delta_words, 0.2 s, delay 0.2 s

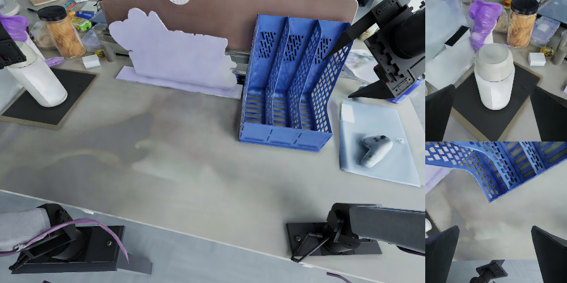R 259 255 336, -11 82 56, 62 49 -61, 87. L -509 292 454, -46 8 89, 89 0 46, 87. Camera 555, 2 83 56, 100 -2 0

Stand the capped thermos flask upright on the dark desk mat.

done
